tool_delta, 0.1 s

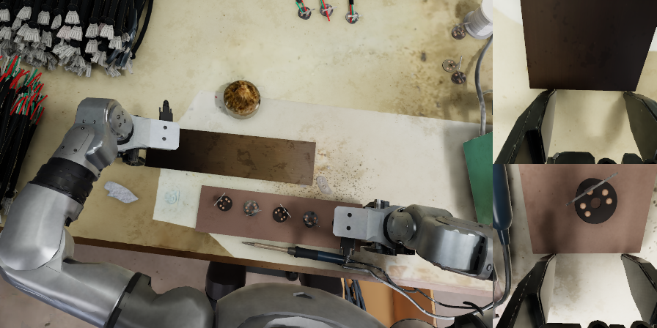R 209 594 -2, -8 100 1, 13 0 99, 53. L -207 596 150, 2 100 -2, -7 -2 -100, 52. Camera 610, -1 98 19, 100 1 0

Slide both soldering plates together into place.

R495500467499505500499 L522498499500503502499
